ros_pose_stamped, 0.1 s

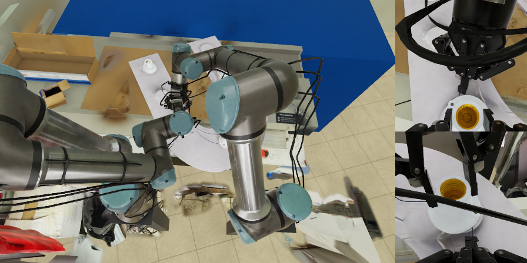R 405 139 33, -50 6 -86, 12 99 0, 1. L 344 123 78, 49 11 -86, 21 -98 0, 43. Camera -144 39 942, 46 0 -89, 5 -100 2
right_pose: {position: {x: 0.4047, y: 0.1391, z: 0.0326}, orientation: {x: -0.058, y: -0.963, z: -0.016, w: 0.263}}
right_gripper: {position: 0.0012}
left_pose: {position: {x: 0.3440, y: 0.1230, z: 0.0776}, orientation: {x: -0.960, y: -0.101, z: -0.259, w: 0.028}}
left_gripper: {position: 0.0431}

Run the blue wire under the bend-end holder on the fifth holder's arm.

right_pose: {position: {x: 0.4047, y: 0.1390, z: 0.0326}, orientation: {x: -0.058, y: -0.963, z: -0.017, w: 0.262}}
right_gripper: {position: 0.0001}
left_pose: {position: {x: 0.3440, y: 0.1240, z: 0.0716}, orientation: {x: -0.960, y: -0.100, z: -0.258, w: 0.030}}
left_gripper: {position: 0.0036}
